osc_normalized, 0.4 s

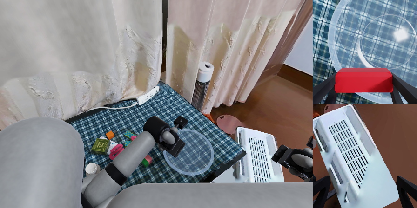R 315 -445 107, 43 -45 -79, -72 -69 0, 89. L 409 -2 82, 30 -27 -91, -67 -75 0, 65. Base. Camera 65 60 681, 71 1 -71, 0 -100 -1

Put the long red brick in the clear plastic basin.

[0.000, 0.000, 0.000, 0.000, 0.000, 0.000, -0.98, -0.114, -0.209, -0.080, -0.005, 0.022, -0.027, 0.48, 0.000, 0.000, 0.000]
